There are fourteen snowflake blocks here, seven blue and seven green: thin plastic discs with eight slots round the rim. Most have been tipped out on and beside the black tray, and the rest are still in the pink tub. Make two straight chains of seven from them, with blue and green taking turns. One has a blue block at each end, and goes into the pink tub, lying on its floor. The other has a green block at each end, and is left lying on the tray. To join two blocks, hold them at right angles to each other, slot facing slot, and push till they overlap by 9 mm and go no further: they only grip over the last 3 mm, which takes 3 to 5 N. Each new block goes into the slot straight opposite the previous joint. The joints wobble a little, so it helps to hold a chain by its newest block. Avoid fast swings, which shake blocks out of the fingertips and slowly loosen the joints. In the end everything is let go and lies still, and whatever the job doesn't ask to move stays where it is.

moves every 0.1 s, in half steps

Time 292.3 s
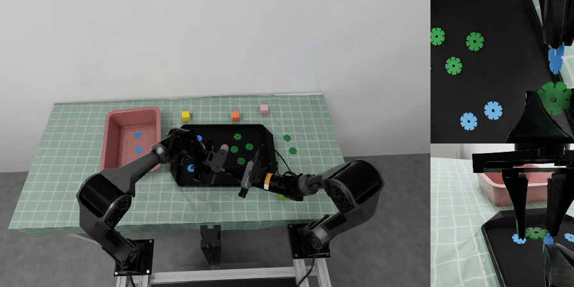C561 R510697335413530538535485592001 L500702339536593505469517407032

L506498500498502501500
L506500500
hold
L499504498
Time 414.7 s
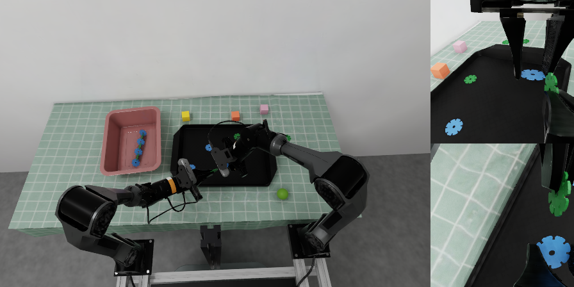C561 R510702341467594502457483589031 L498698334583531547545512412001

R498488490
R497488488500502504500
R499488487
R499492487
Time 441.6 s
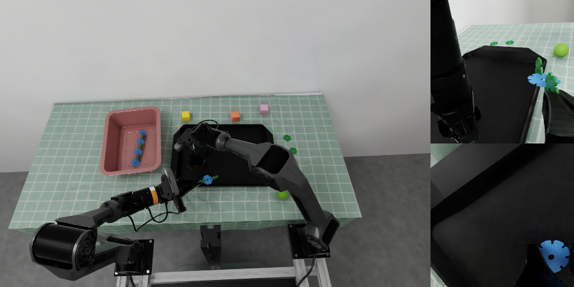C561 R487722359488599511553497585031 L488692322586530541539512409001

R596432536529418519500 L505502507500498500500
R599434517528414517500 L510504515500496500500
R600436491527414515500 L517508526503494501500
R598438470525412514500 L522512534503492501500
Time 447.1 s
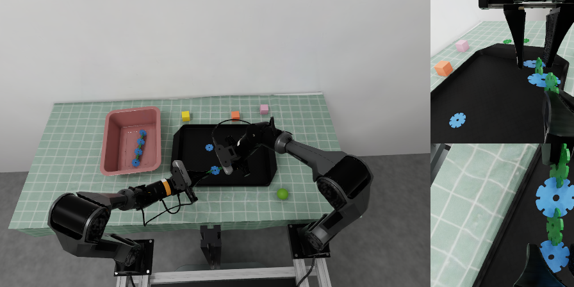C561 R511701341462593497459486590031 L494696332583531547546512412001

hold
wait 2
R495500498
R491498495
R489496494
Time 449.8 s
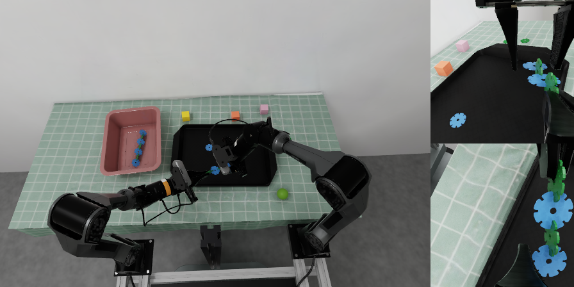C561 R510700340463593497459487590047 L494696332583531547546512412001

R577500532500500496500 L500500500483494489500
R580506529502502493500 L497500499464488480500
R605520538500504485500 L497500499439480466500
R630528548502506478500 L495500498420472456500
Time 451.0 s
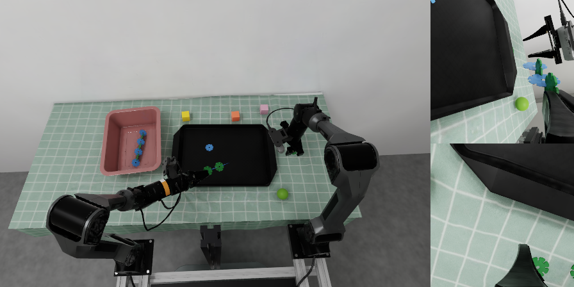C561 R571715365496600498469500595047 L493695332584530546538408490001

R586548537505500485500 L491508493458486480500
R556544528503498492500 L493508492477494492500
R530526516 L493508492491498499500
R517514511 L493508494
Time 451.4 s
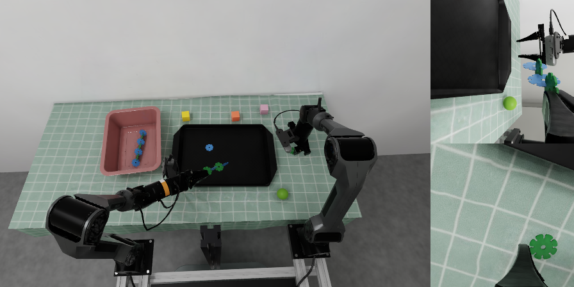C561 R579721369499600499469501595047 L493695332584529546531405504001

R509504507 L495508493
R507500508 L493508494
R509500505 L495508493
R509500505 L496506495
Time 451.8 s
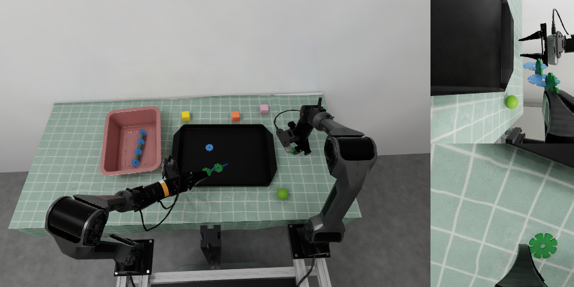C561 R580722369499600499469500595047 L492696332584531545532405505001

R506502504 L499502498
R503502503
hold
hold
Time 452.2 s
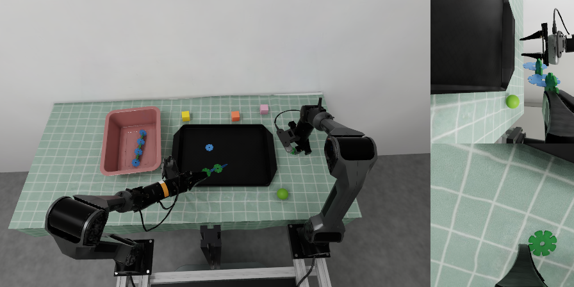C561 R580722370500600500469500595047 L492696331583531545532406505001

hold
R504510500
R510518505
R512532504
R510540505
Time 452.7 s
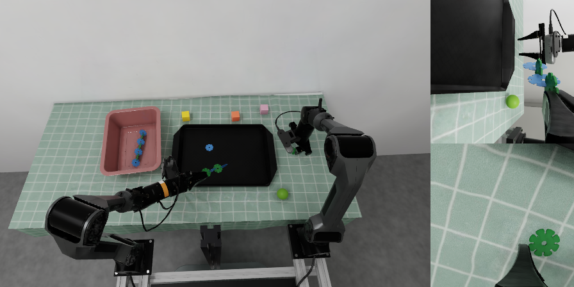C561 R582725371500600500469500595047 L492696331583531545532406505001

R505532502
R503522497
R502524493
R501532491
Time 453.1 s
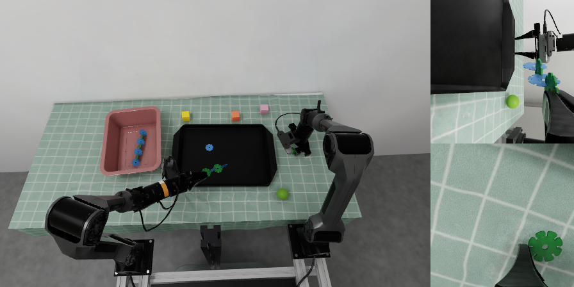C561 R582729372500600501469499595047 L492696331583531545532406505001

R498532490
R499526492
R499522492
R499524492
R499522492
R499522492
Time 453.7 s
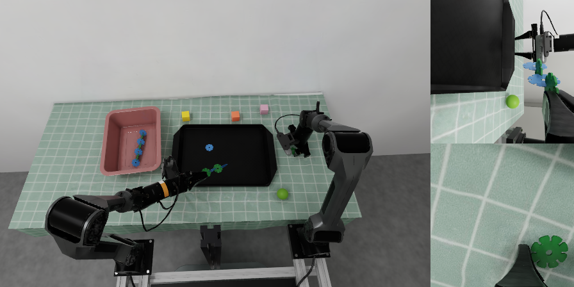C561 R582731372500600501469499595047 L492696331583531545532406505001

R499522492498500501477
R499522492498500501477
R499522496500500500488
R497522497500500500494
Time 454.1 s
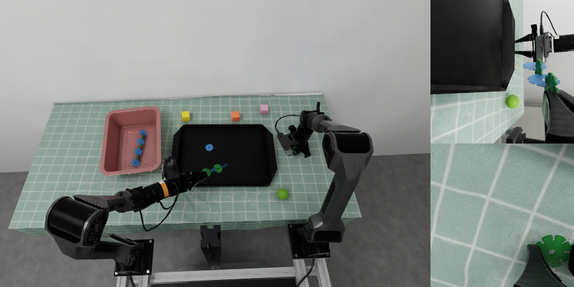C561 R583731371500600500469500595032 L492696331584531545532406505001

R497522497500500500494
R497522497500500500494
R497522497498500501504
R497522497
R497522497
R497522497
R497522497
R497522497
R497522497
R497522497
R497500497
R497480497
R477452490500498504500
R457424484501496508500
R415414469504494516500
R377420456506490521500
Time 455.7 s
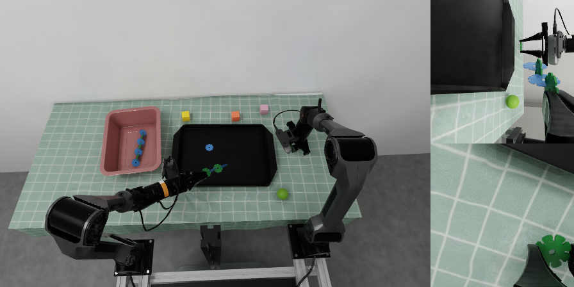C561 R576720370496600503466496594032 L492696331584531545532406505001

R353436442506490526500
R345450434502490527500
R344460432502492527500
R345464434504492526500
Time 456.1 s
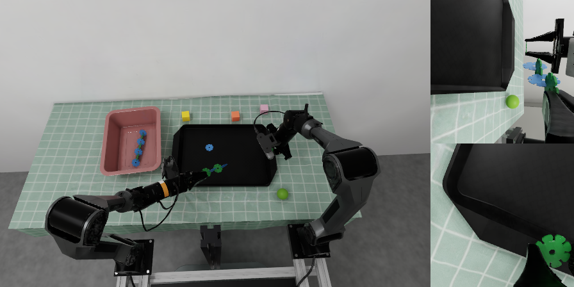C561 R552712360483598505459488591031 L492696331584531545532406505001

R346466436504492526500
R345466438506494528500
R365470446504496522500
R386474450503498518500
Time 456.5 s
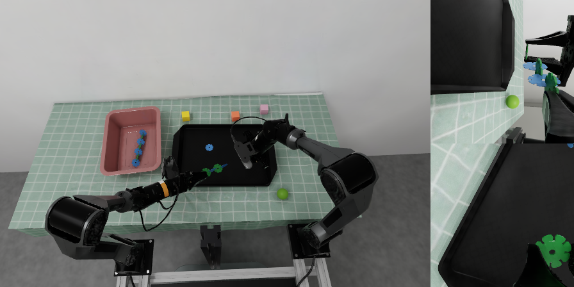C561 R528708351471596507455480587031 L492696331584531545532406505001

R425480463497500510500
R451482474493502505500
R473484487494502502500
R486490491
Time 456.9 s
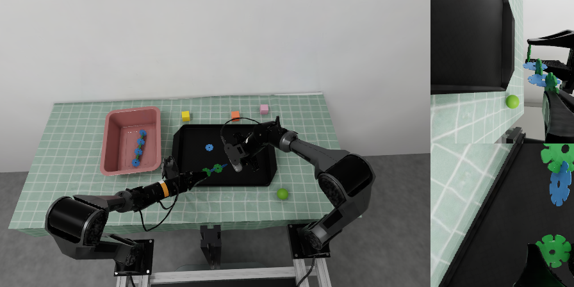C561 R520705349468595507456479587031 L492696331584531545532406505001

R494498490
R496500491
R496500491
R496500491
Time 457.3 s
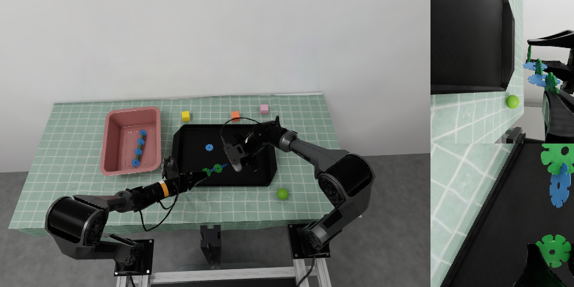C561 R520705348469595506456480588031 L492696331584531545532406505001

R497500493
R496500495
hold
hold
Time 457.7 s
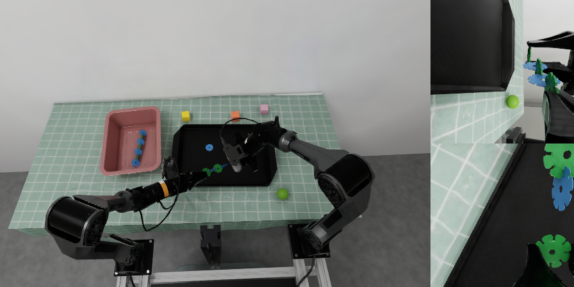C561 R520705347469595505456481588031 L492696331584531545532406505001

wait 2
R497498497499500503500
R491498495497500503500
R489498494495500504500
R489498494495498504500
R488496492
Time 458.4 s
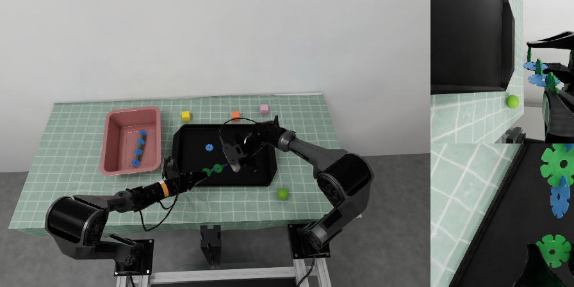C561 R518705347467594503457482589031 L492696331584531545532406505001

R486496492
R489496494497498499500
R490496495
R492498497496500500500
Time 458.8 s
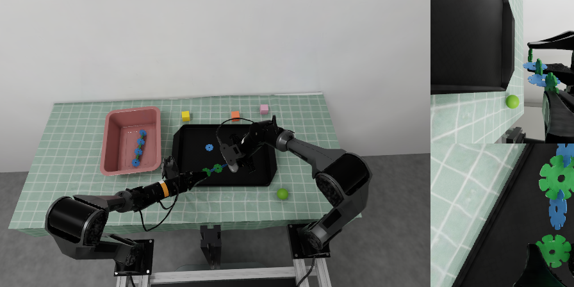C561 R516704346467594501456483588031 L492696331584531545532406505001

R495500498497498497500
R499500498
hold
hold
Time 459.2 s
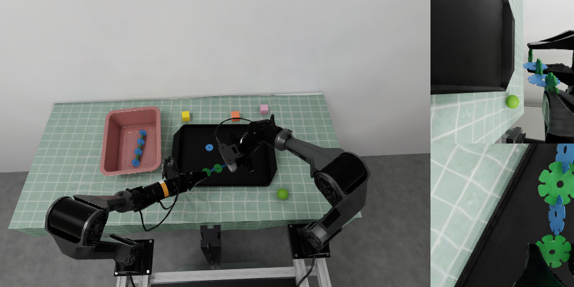C561 R516704345467594499456485588031 L492696331584531545532406505001

hold
hold
hold
hold
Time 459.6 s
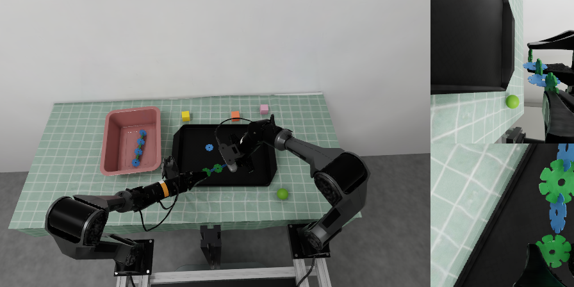C561 R516704345468595500455485588031 L492696331584531545532406505001

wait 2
R497498499
R497498497
R494498496
R495498498
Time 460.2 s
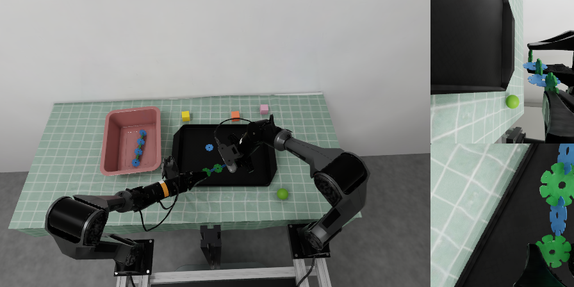C561 R515704345468595500455485588031 L492696331584531545532406505001

R495496498498500501500
R495498498
R497498497
R497500497
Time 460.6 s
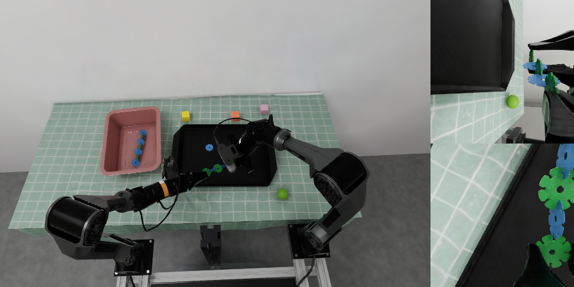C561 R515704345468595499455486588031 L492696331584531545532406505001

R497500497
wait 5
R497498499
R497498499
R497498499
hold
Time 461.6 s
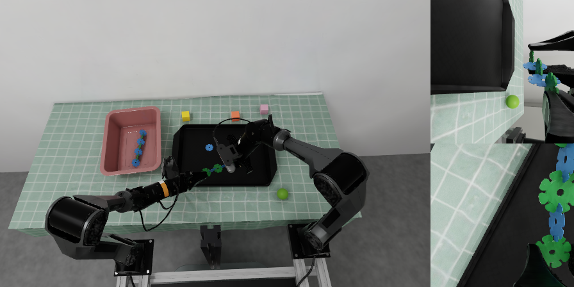C561 R514704344468595499455486588031 L492696331584531545532406505001

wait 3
R495498498
R491498495
R489498494
R489496494
R486496492
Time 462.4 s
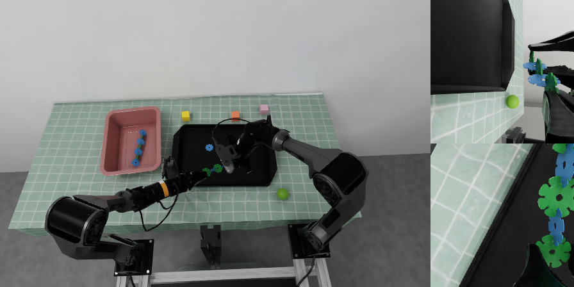C561 R513703344468595499456486589031 L492696331584531545532406505001

R486494492
R489496494
R489496494
R489496494
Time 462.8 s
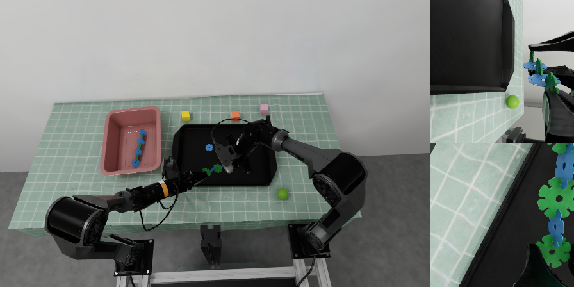C561 R513703344469595499456486589031 L492696332583531546532406505001

R489496494
R489496494
R489496494
R491496493
R491496495
R491496495
R494496496
R499498498
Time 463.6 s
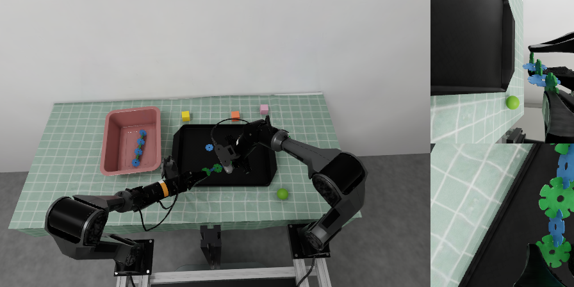C561 R513703344469595499455486588031 L492696332583531546532406505001

R497498499498498501517
R497498499498500501517
R500498500498500501510
R508504503
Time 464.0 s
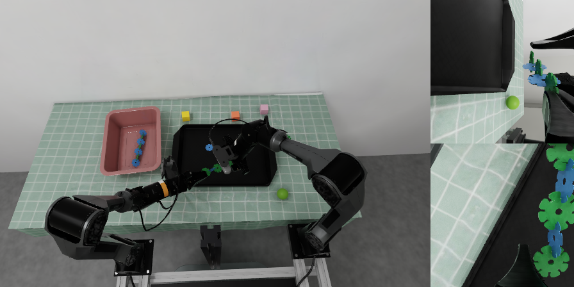C561 R511702342468595498454486588047 L492696332583531546532406505001

R511506506
R512506508
R537498518
R560490528
R561490541499508498500 L499500498519506510500
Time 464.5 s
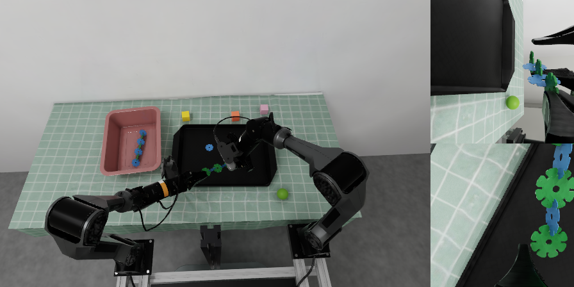C561 R516702346469595498456487589047 L492696332583531546533406505001

R548490546499516496500 L499500498536512520500
R501494568497536493500 L497500497561520534500
R460498591496552489500 L497498497577526543500
R432518595494564485500 L495496498587530547500
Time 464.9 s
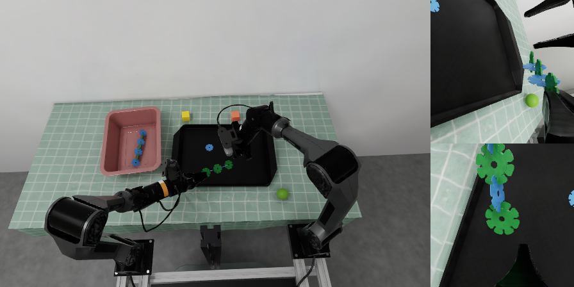C561 R515701358472596502474490596047 L492696331583532546548417471001

R418534586494568485500 L494494496590532549500
R415554574493568483500 L494494496592532548500
R417566567493570483500 L494494496592532548500
R432574557494562485500 L495494498592530548500
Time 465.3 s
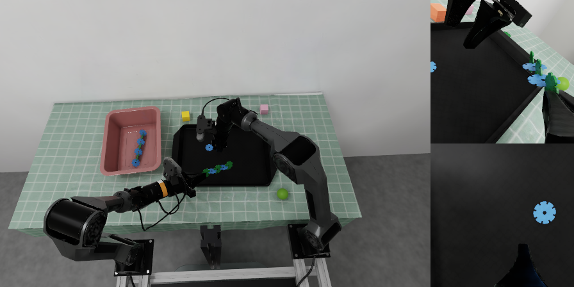C561 R499711371482598507511495599047 L492696331583532546556458428001

R447576545495556487500 L494496496592530548500
R469562529499534492500 L494496496579526542500
R484546519500518496500 L493496494568522536500
R496522512503506497500 L496498495541514523500
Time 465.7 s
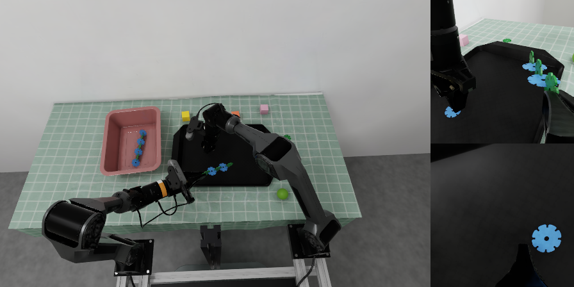C561 R494722374489599506529498596047 L491695331583531547548506412001

R496504512 L496500495520506512500
R498496511 L496502495505502502500
R499494509 L496502495
R498496507 L496502495
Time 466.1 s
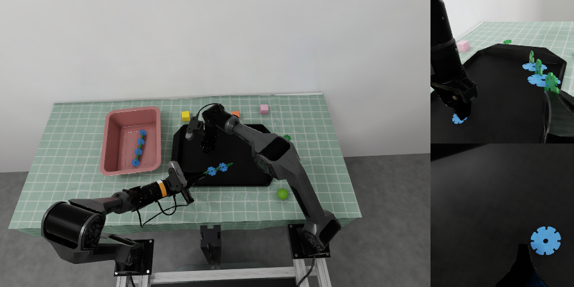C561 R494723375489599506530497595047 L491695331583531547546512412001

R498496507 L496502495
R498496507 L497502497
R498496505
R499496503
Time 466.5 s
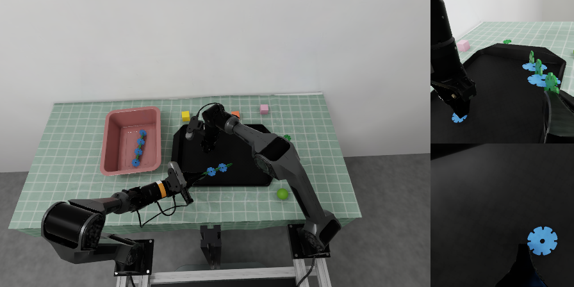C561 R494723375489599508530496595047 L491695330583530547546511412001

R499496503
hold
hold
R500504500497500499500
R499512498494500496500
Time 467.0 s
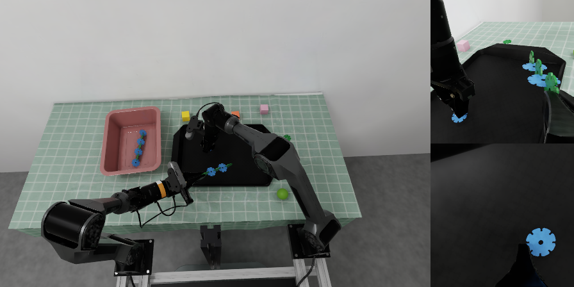C561 R493722376489599509530495595047 L491695330583530547546511412001

R500524496491498493500
R505538491487498488500
R508548488487500488500
R506552489491500493500
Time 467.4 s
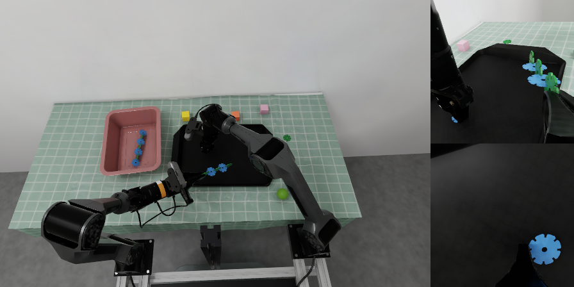C561 R493727376493600504530498596047 L491695330583530547546511412001

R507542491494500496500
R504532494
R504526494
R504524494
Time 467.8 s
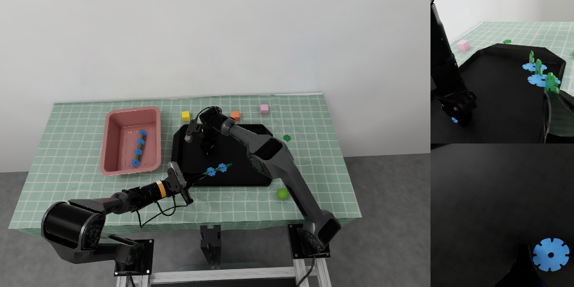C561 R493730376493600504530498595047 L491695330583530547546511412001

R504524494
R504522494
R504522494497500497477
R504522494497500497477
R504522494497500497489
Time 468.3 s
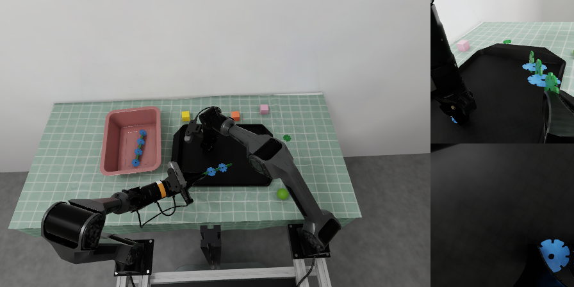C561 R493730376493600504529498596031 L491695330583530547546511412001

R506522493497500497494
R505520496497500497494
R505520496497500497494
R505520496497500497504
R505520496
R505520496
R505520496
R505520496
R505520496
R505520496
R505520496
R505498496
R505476496
R511456496501492502500
R514436499506486509500
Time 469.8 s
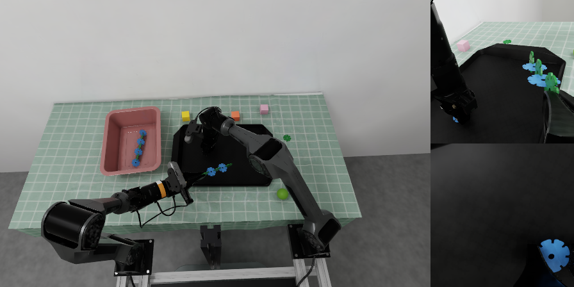C561 R494729375494600503528499596031 L491695330583530547546511412001

R533422498513474516500
R548414503520466522500
R567420491523458525500
R579428478524452527500
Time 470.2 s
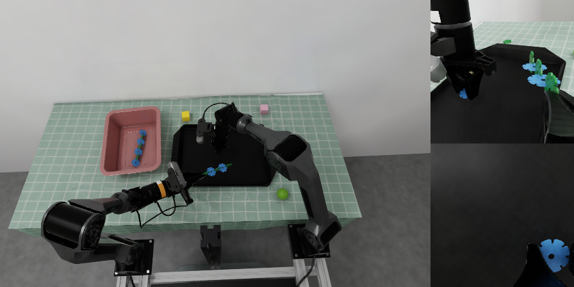C561 R503719372483598508509493599031 L491695330583530547546511412001

R589438454521444526500
R593442436521440526500
R587448414518436525500
R582452401518434525500
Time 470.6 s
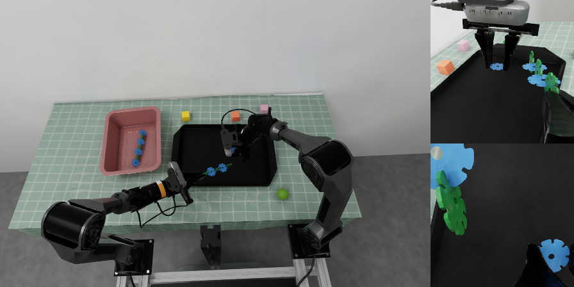C561 R520712360467594507477485596031 L491695330583530547546511412001

R551458411511446517500
R527464425504460511500
R500468451496480506500
R487474466492490501500
